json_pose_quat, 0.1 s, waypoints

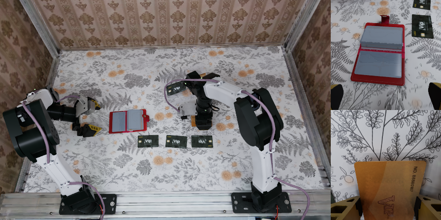R 327 -127 19, -4 -4 -100, 100 -2 -3, 53. L 308 294 84, 14 -80 -58, -98 -17 0, 93. Camera -162 -1 947, 50 3 -86, 0 -100 -3
{"right": {"position": [0.327, -0.127, 0.019], "rotation": [0.000, 0.713, 0.701, -0.025], "gripper": 0.053}, "left": {"position": [0.308, 0.294, 0.084], "rotation": [0.295, 0.683, -0.571, 0.348], "gripper": 0.093}}

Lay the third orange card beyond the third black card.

{"right": {"position": [0.331, -0.129, 0.025], "rotation": [0.009, 0.711, 0.703, -0.012], "gripper": 0.048}, "left": {"rotation": [0.293, 0.684, -0.571, 0.346], "gripper": 0.094}}
